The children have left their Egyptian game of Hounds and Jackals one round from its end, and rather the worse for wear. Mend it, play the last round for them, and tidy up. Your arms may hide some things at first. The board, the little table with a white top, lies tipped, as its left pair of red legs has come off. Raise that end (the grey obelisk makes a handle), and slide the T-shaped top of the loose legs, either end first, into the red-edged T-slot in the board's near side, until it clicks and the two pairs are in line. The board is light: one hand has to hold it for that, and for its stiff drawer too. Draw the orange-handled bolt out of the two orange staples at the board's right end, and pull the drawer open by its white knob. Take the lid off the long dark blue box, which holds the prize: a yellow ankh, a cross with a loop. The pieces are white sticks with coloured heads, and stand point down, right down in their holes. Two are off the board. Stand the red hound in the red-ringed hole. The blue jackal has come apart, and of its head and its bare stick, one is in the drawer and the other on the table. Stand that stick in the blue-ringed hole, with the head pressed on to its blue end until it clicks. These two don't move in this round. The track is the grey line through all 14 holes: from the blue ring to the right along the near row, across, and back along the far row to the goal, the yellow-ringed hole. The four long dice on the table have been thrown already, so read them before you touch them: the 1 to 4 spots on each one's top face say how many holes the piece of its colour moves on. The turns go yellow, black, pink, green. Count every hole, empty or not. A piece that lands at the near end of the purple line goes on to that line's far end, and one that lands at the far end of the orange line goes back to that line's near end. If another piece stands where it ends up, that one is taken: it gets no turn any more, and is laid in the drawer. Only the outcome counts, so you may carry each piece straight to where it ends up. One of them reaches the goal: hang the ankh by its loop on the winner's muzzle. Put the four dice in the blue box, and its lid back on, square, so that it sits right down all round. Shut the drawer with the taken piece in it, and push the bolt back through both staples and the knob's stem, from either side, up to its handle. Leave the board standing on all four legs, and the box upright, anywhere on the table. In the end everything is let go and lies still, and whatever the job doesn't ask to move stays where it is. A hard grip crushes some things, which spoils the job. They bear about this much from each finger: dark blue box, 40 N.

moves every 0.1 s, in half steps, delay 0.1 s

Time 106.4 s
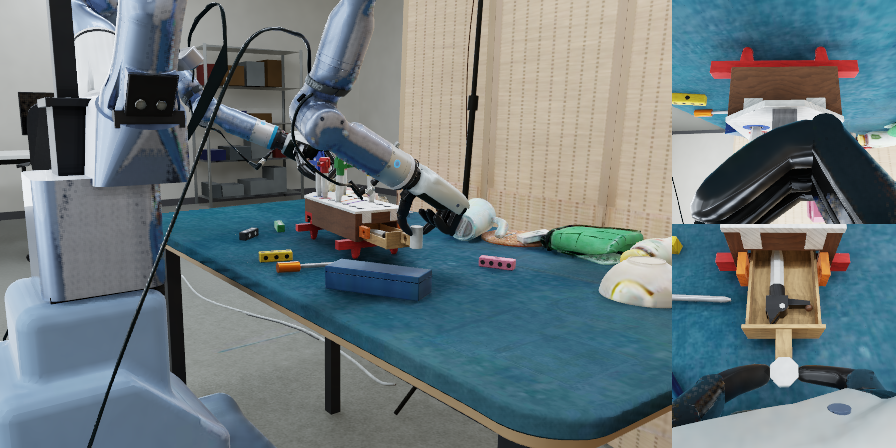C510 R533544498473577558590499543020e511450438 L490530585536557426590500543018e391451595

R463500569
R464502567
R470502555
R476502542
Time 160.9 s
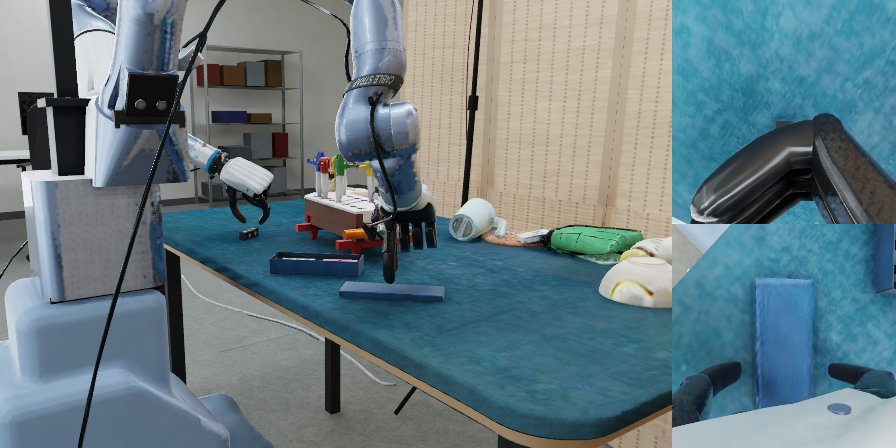C510 R521553466474597504518500598068e510450430 L451553579500600500595500468034e391450596

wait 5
L500512500
L501524498
L499530497
L499528497
L499516497
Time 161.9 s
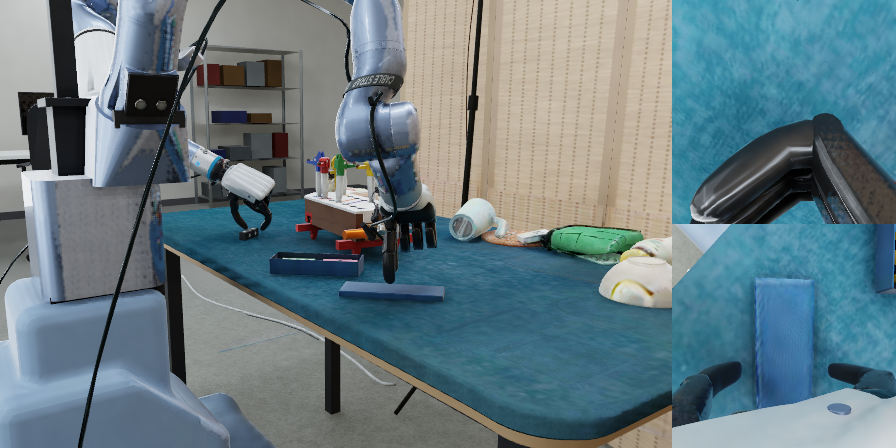C510 R521553466474597504518500598069e510450430 L452557579500600500595500468034e391453595

L498506496
L498502499499500502463
L498502499499500502463
L498502499502500501487
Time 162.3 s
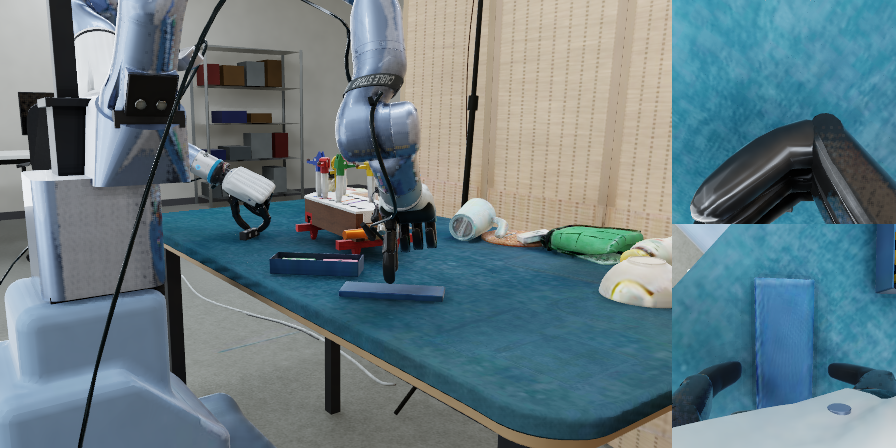C510 R521553466474597504518500598069e510450430 L452558579500600499595500468017e391455594

L498502499502500501487
L497502501500500500487
hold
hold
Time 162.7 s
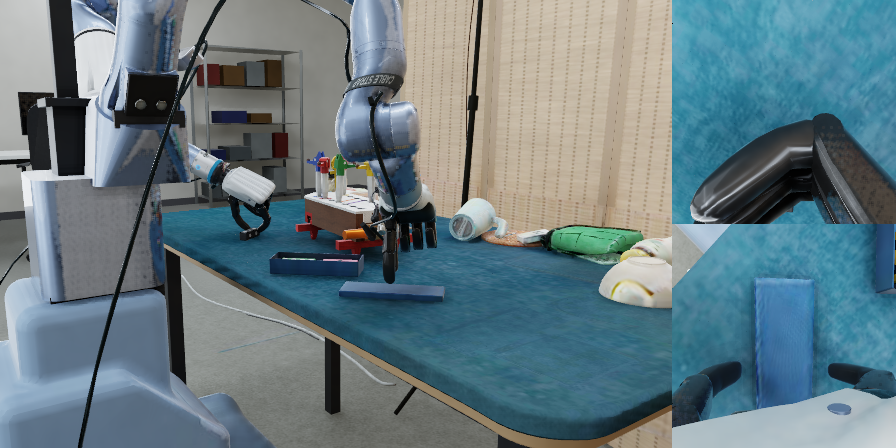C510 R521553466474597504518500598069e510450430 L452558579500600500595500468017e391455594

hold
hold
L504470491500504500490
L510440482501508498490
L537442453502524489490
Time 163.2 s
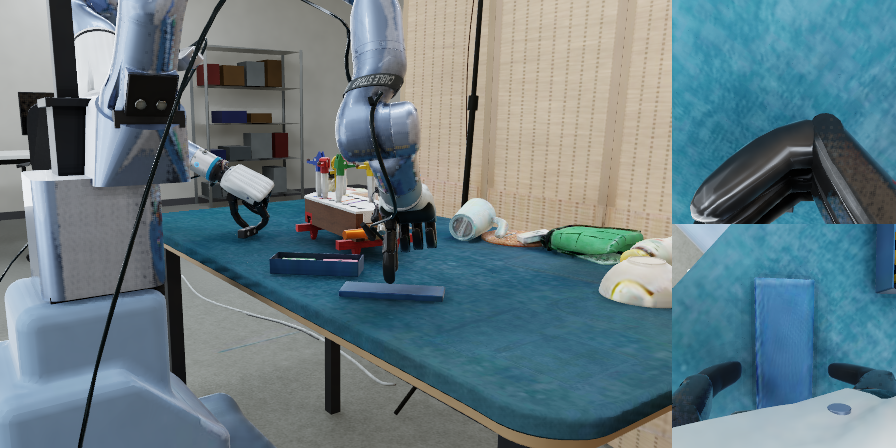C510 R521553466474597504518500598069e510450430 L452555577500600500594500467017e392453595

L555464423504536483490
L565472401504544481490
L566474400504544481490
L568474401505544479490
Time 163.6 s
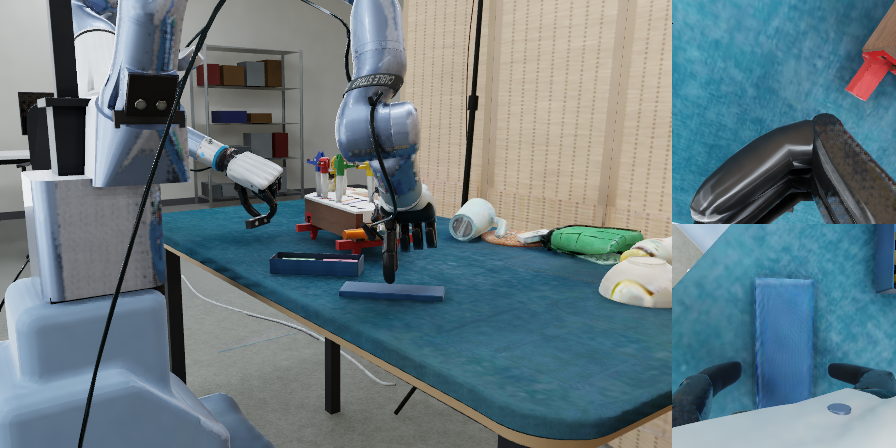C510 R521553466474597504518500598069e510450430 L462548562510600501583493445017e399450594

L567474398505546479490
L561476396506548480490
L556478393508550481490
L547484389511552483490
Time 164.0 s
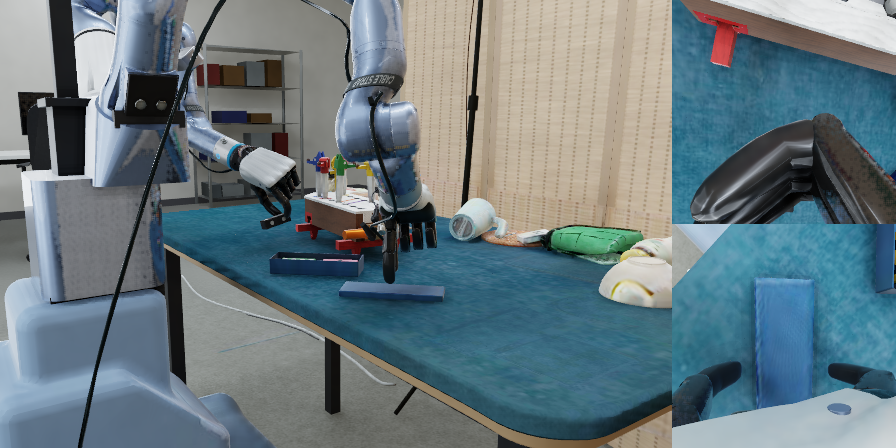C510 R521553466474597504518500598069e510450430 L474544542523597500559486421017e411453590

L542488386513556485490
L536492384513558487490
L534492383515560486490
L532494382516560484490
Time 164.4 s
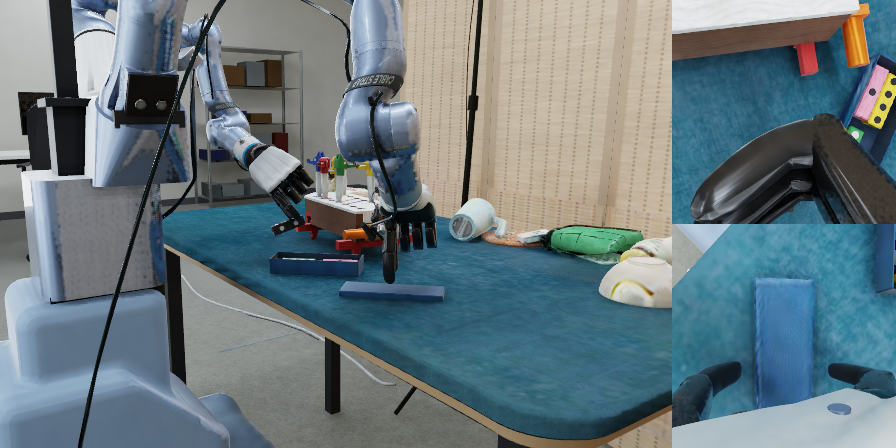C510 R521553466474597504518500598069e510450430 L482542519532595498524490403017e428452579

L531492380516560484490
L521508413512544489490
L512524443507528493490
L501522474504514498490
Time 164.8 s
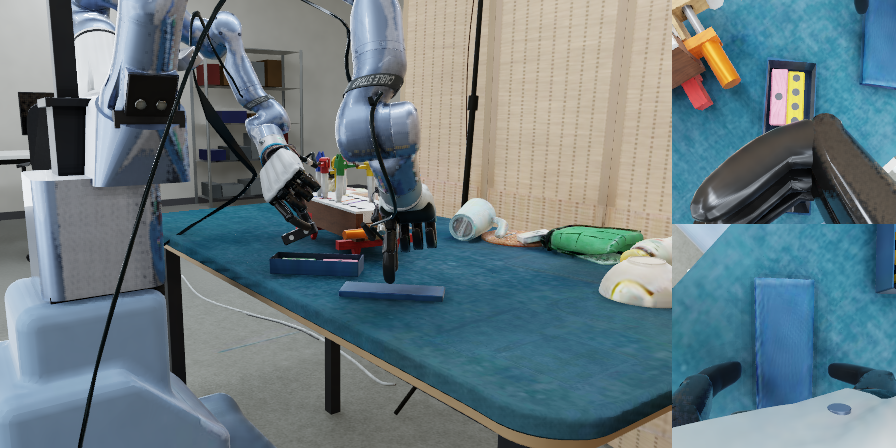C510 R521553466474597504518500598069e510450430 L488543500539592495490499401017e441453564

L497504486500506500490
hold
hold
hold
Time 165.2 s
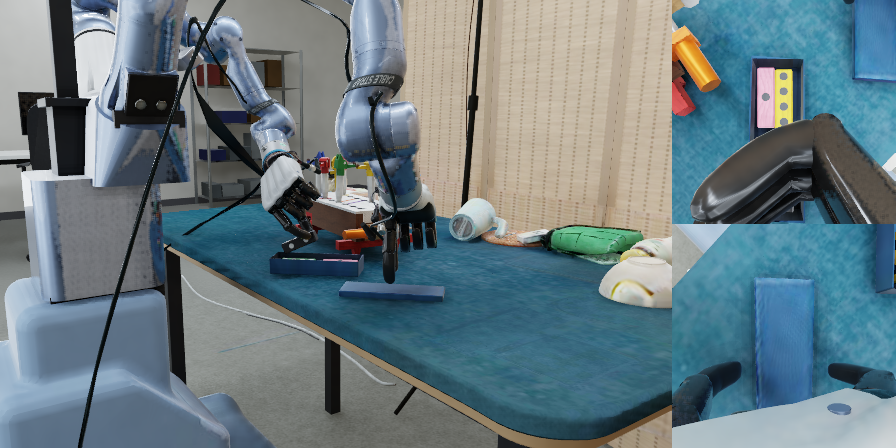C510 R521553466474597504518500598069e510450430 L488545498539592494486500401017e442455561

L499508497505502503490
L499520497510502507490
L498516489507502505490
L497508483
L498512489
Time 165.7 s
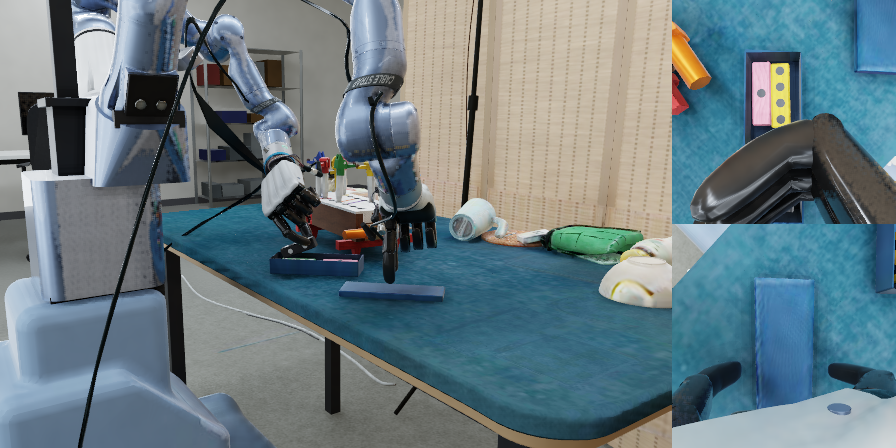C510 R521553466474597504518500598069e510450430 L488548497536593497485503401017e443455558

L499518494
L497520501
L494522501
L491514503
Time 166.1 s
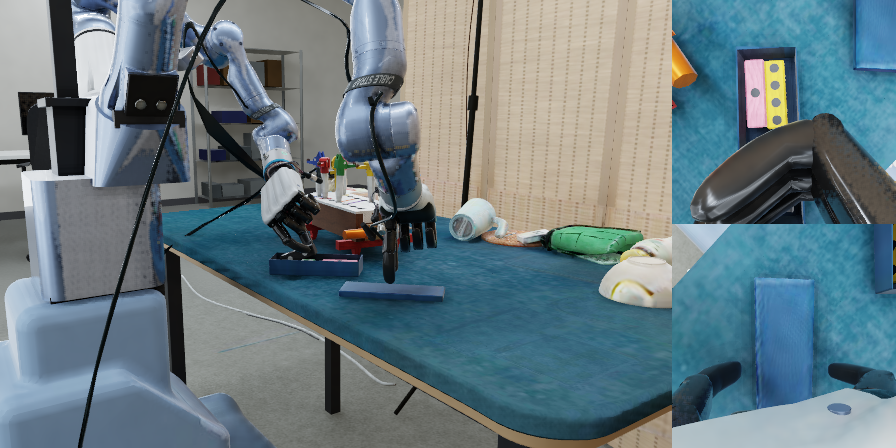C510 R521553466474597504518500598069e510450430 L488551496537593497485503401017e443458557

L487506505
L484504509
L488504511
L493502507
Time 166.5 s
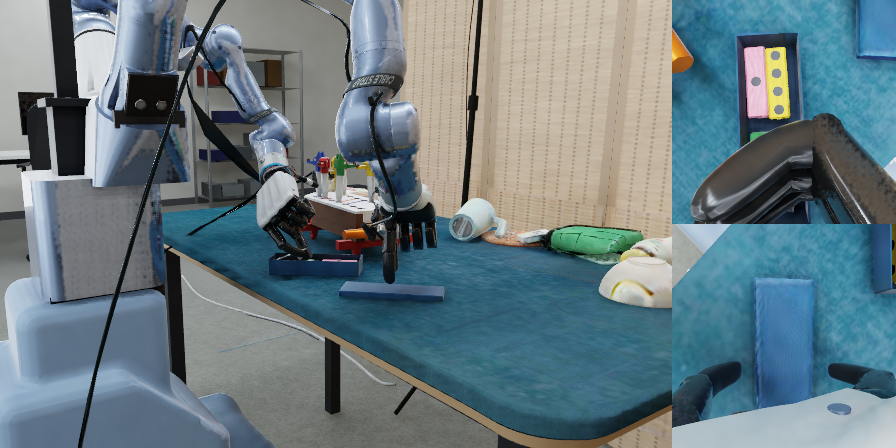C510 R521553466474597504518500598069e510450430 L485552497536593497484503401017e442460558

L498500503
hold
hold
hold
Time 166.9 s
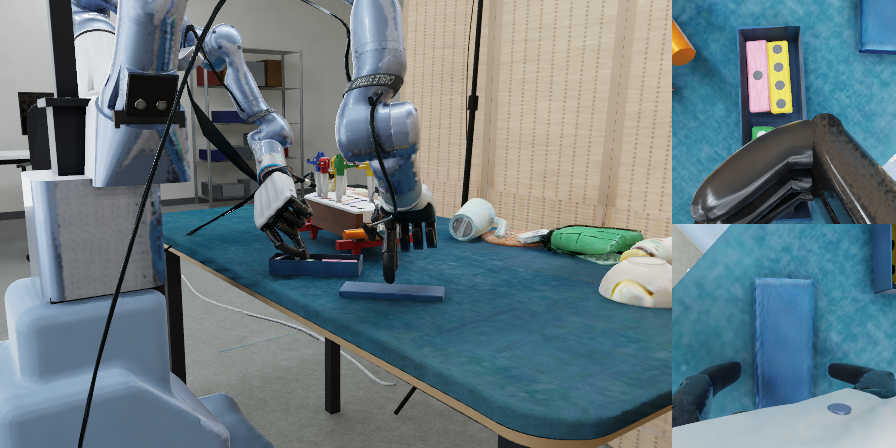C510 R521553466474597504518500598069e510450430 L485553497536593497484503401017e442459559

hold
L501500503500500500518
L501500503500500500518
L500500500500500500514
L500500500500500500505
hold
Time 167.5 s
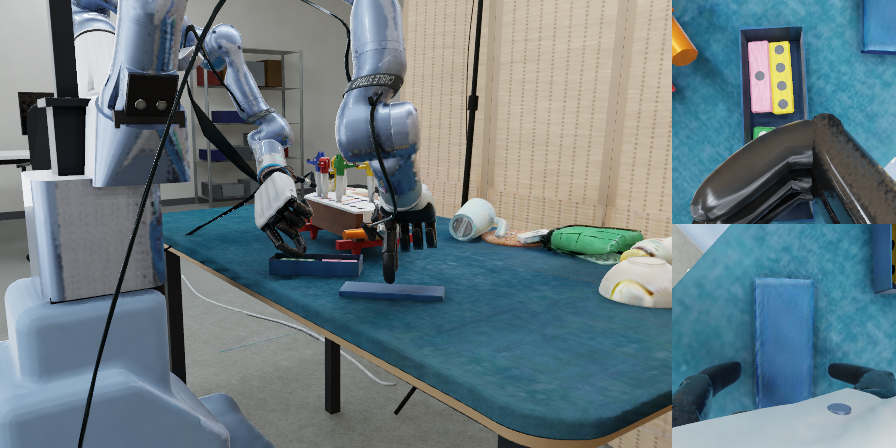C510 R521553466474597504518500598069e510450430 L485553497536593497484503401024e442458559

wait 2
R500512500 L491468503
R500524500 L481434504500498500500
R500532500 L481438528490478508500
R500532500 L477464555481460514500
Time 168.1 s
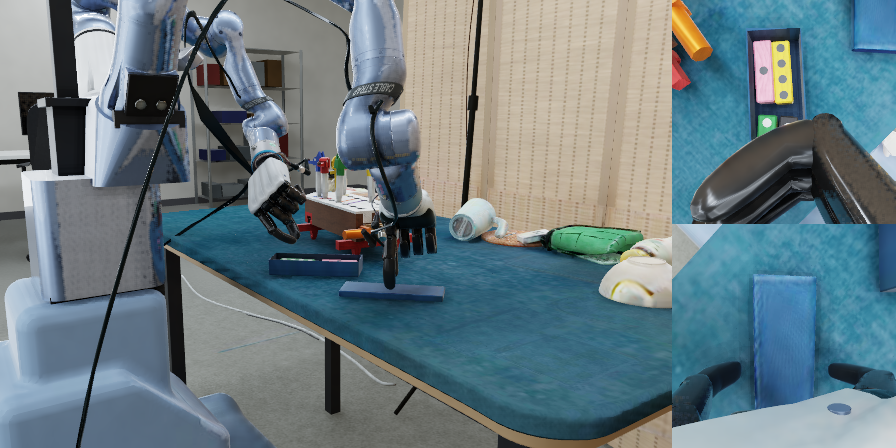C510 R522556466474597504518501598069e510453429 L482545498535593496487501401024e440452564

R500520500 L471484575476448518500
R500508500 L468486575475444519500
R502500501503500499460 L469488578474444521500
R500500500503500499460 L469488578472444520500
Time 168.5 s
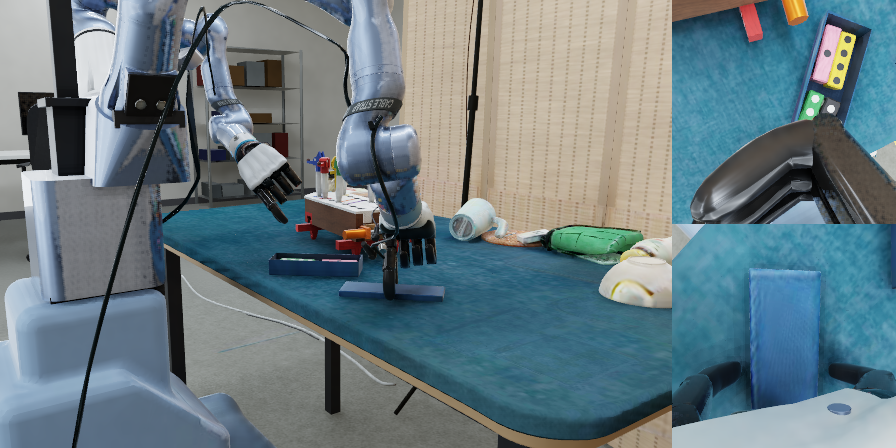C510 R522559466474597504518500598061e509456429 L475540512526596492522486404024e428451579

R500500500500500500460 L469488578472444520500
R499500502500500500460 L467488577472444520500
R500500500500500500460 L469488578472444520500
R501500498500500500460 L466488578472444520500
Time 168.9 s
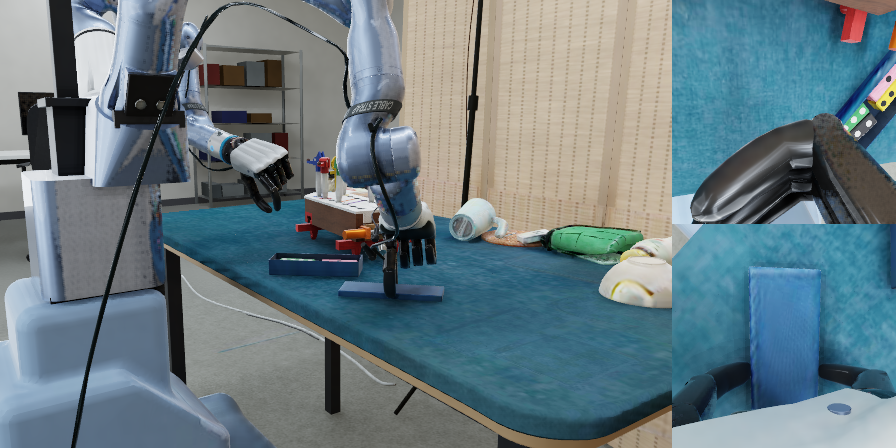C510 R522559466474597505518500598052e509457429 L469538528517597481560474424024e411453590

L466488578474444521500
L466488578474444521500
L466488578473444518500
L468488580473444518500
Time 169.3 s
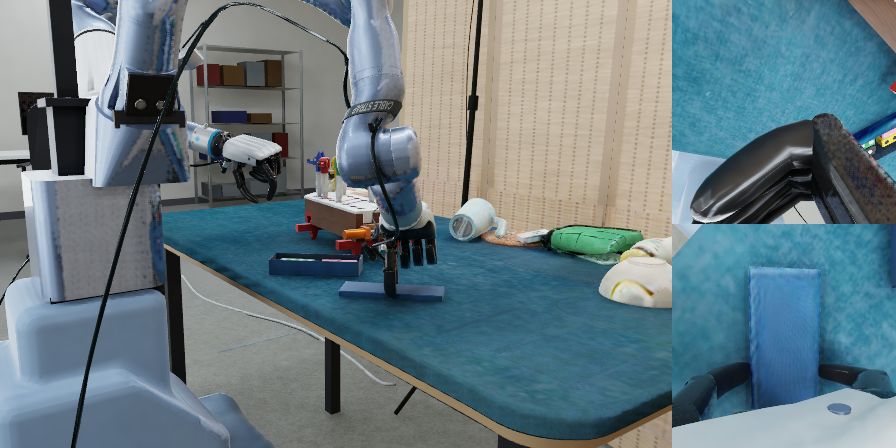C510 R522559466474597505518500598052e509457429 L462535543514594468587473459024e396451595

L467488577472444520500
L469486578475444519500
L469488578475444519500
L468488580472444520500
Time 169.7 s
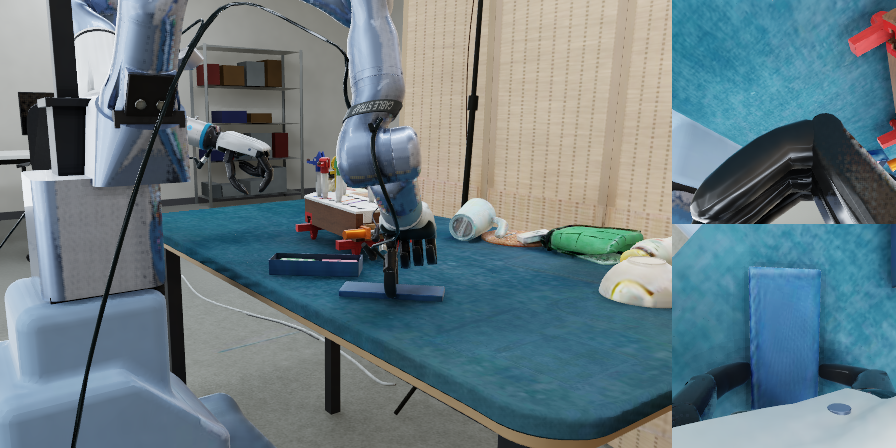C510 R522559466474597505518500598052e509457429 L455533559516588456598483501024e385446596

L469488571476450518500
L472490563480456515500
L482494541485470511500
L489498527493482507500
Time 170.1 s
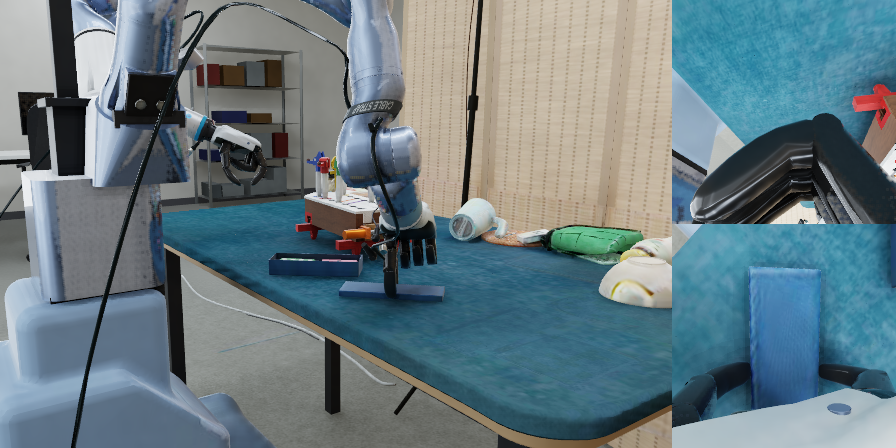C510 R522559466474597505518500598052e509457429 L449531572522583448593497535024e380439596

L497498508496492502500
hold
hold
hold
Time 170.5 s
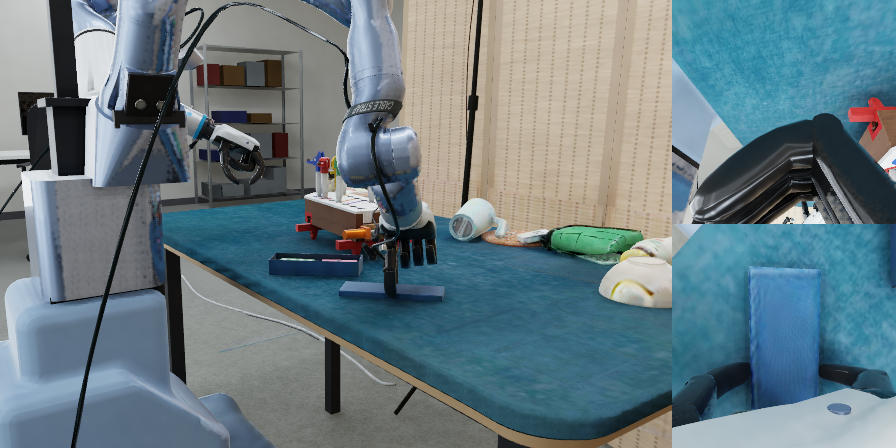C510 R522559466474597505518500598052e509456429 L448530574523582448591500541024e379437596

hold
R493472507
R487442515
R463438547500496500490
R440450570501492498490
R421458584501490503490
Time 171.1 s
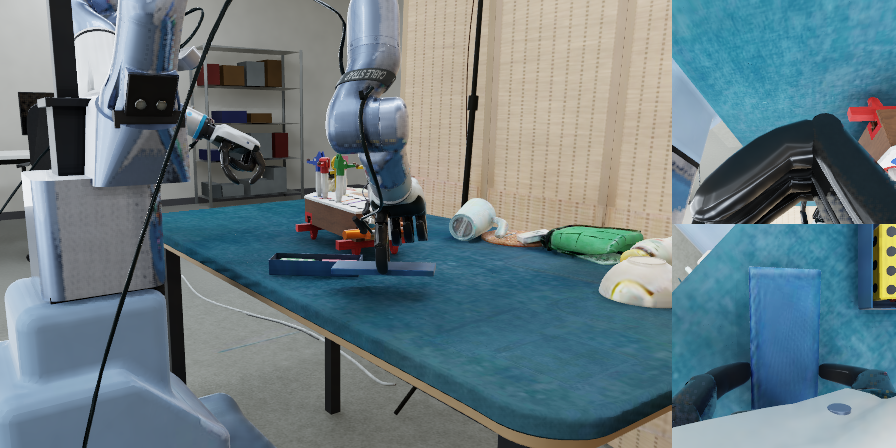C510 R517550472476597504515500599052e511447433 L448530574524582447591500541024e379437596

R423462585501492503490
R420476586
R417492583
R421510570
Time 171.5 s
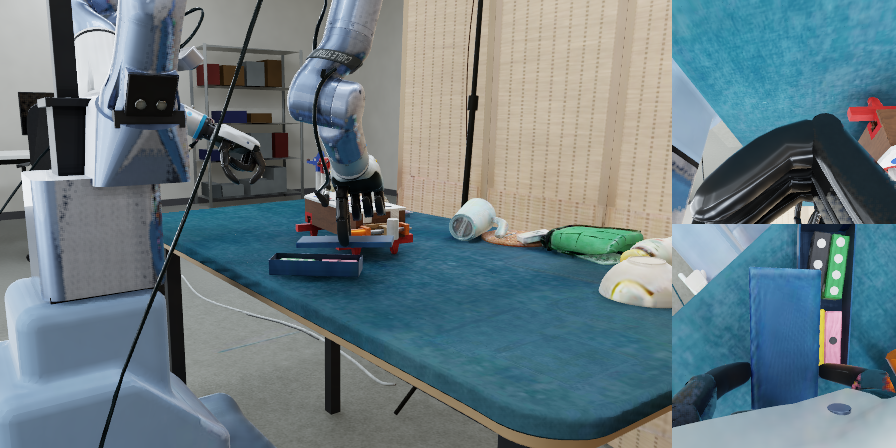C510 R502544489477597503510499599052e512442442 L448530574524582447591500541024e379437596

R432520558
R460528531
R479530513
R498520499
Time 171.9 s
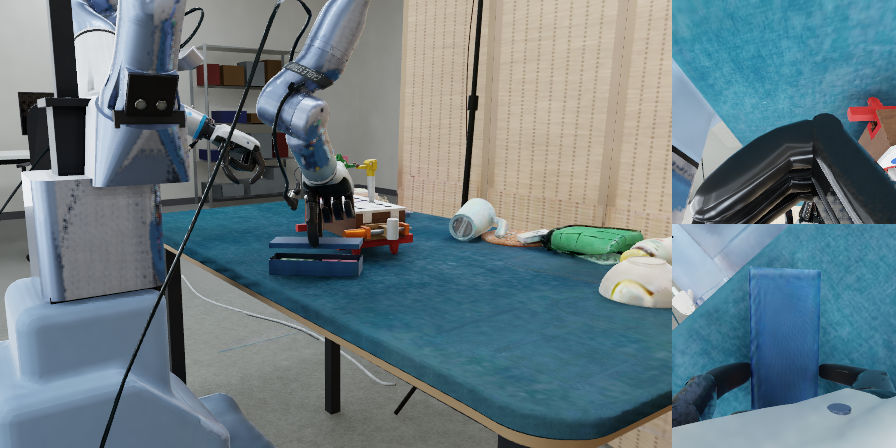C510 R492548498475597503510499599052e511448448 L448530574524582447591500541024e379437596

R500508500e501502491
hold
hold
hold
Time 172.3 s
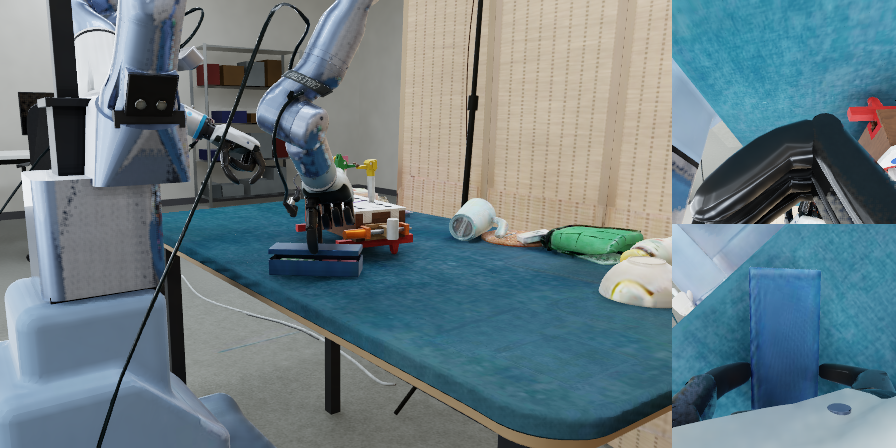C510 R492550498474597503511500599052e511450447 L448530574524582447591500541024e379437596

hold
R500502500497500501490
R500506500
R500506500
R498506499
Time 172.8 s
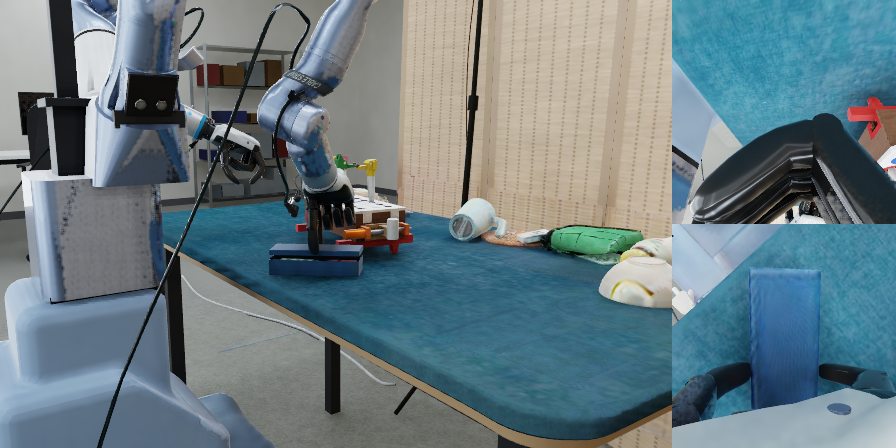C510 R492550498475597502510500599052e511450447 L448530574524582447591500541024e379437596

R497508501
R497508501
R498508499
R498508499
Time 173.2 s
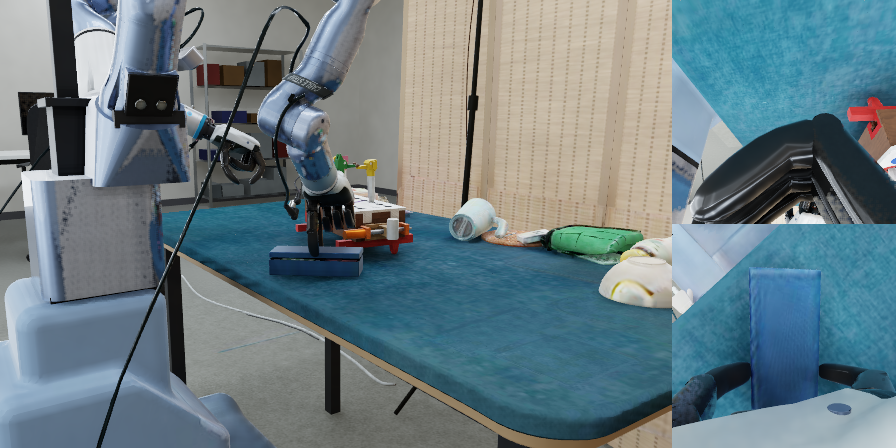C510 R492552498475597502510500599052e511451447 L448530574524582447591500541024e379437596

R498506499
hold
hold
hold
R498502499497500501525
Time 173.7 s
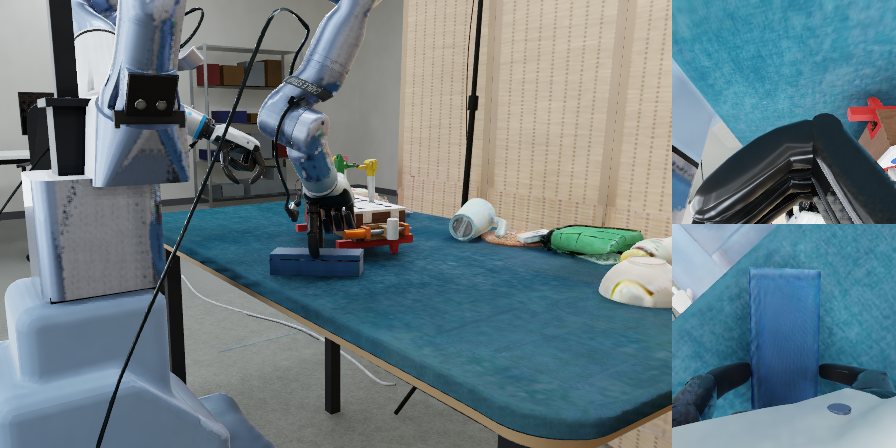C510 R492552498475597502510500599052e511451447 L448530574524582447591500541024e379437596

R498502499497500501525
R498500499500500500521
R499498502500500500507
hold
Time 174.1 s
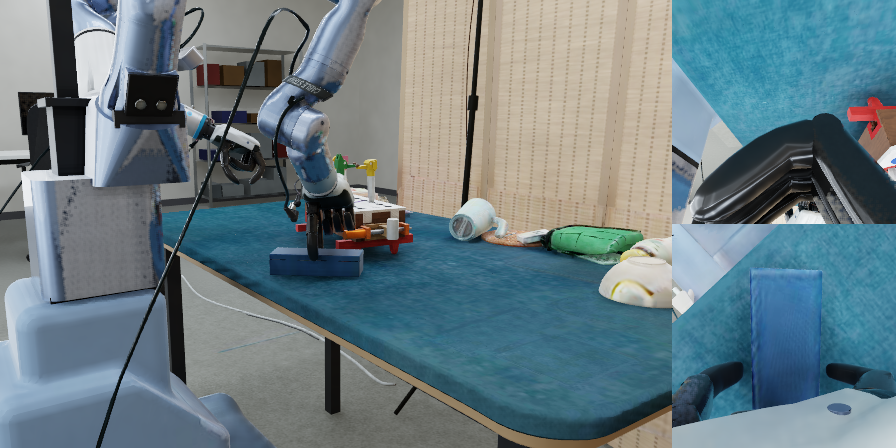C510 R492552498475597502511501599066e511451447 L448530574524582447591500541024e379437596

hold
hold
R511466498
R521432497
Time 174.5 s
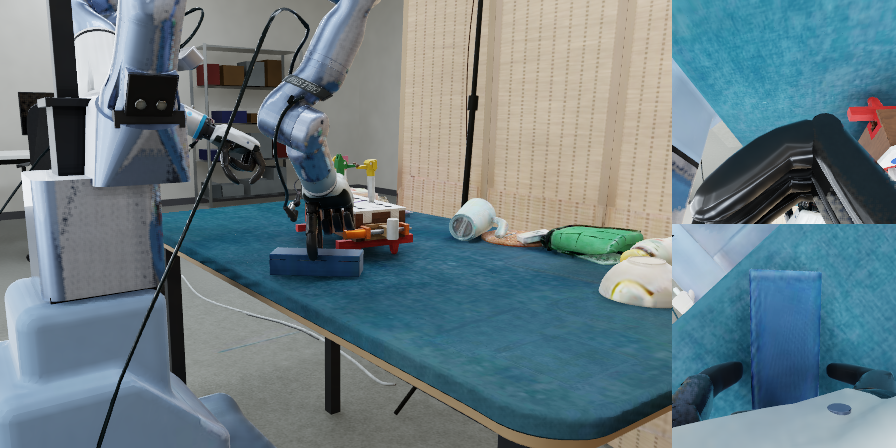C510 R492551498474597501510502599066e511449447 L448530574524582447591500541025e379437596

R546426471503506499500
R562438441504512501500
R577448419504518501500
R580448419506518499500
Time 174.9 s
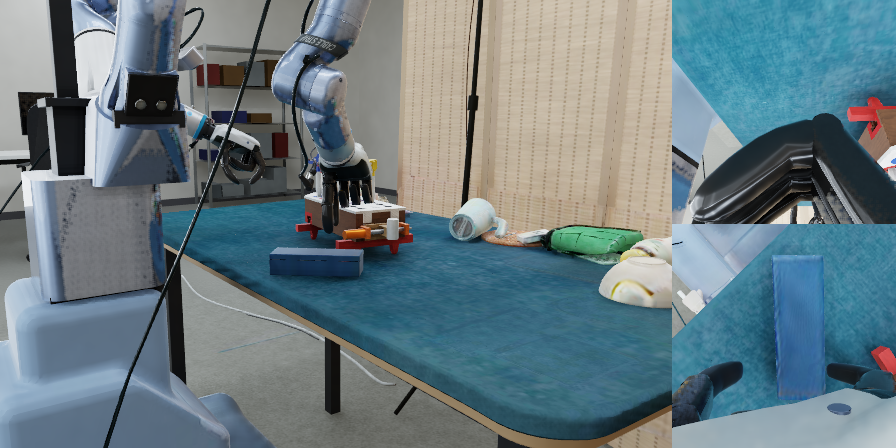C510 R500538491472596505516499599066e512436441 L448530574524582447591500541025e379437596

R578454425505516496500
R568460432504514498500
R547472452503508499500
R531482468501504498500
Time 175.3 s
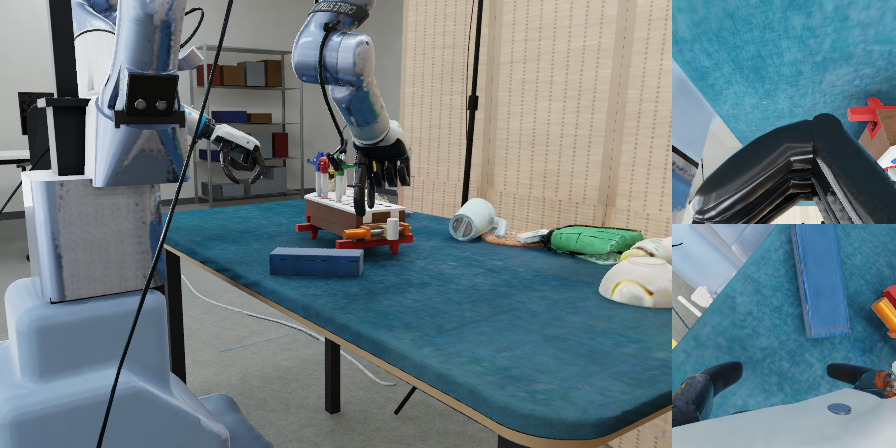C510 R513530478472595512527496596066e510428431 L448530574524582447591500541025e379437596

R515492486
R507498493
hold
hold
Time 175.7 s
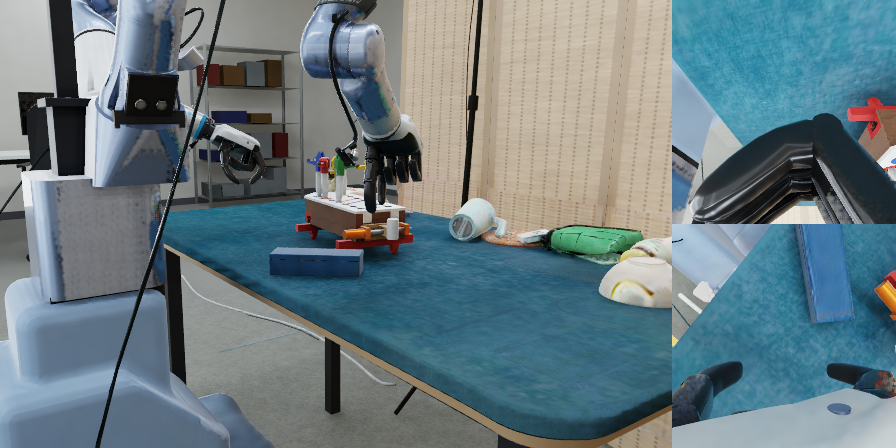C510 R516528475473595513528495596066e510427429 L448530574524582447591500541025e379437596

hold
R501500498500500500531 L500500500500500500540
R500500500500500500531 L500500500500500500540
R500500500500500500516 L500500500500500500540
R500500500500500500505 L500500500500500500538
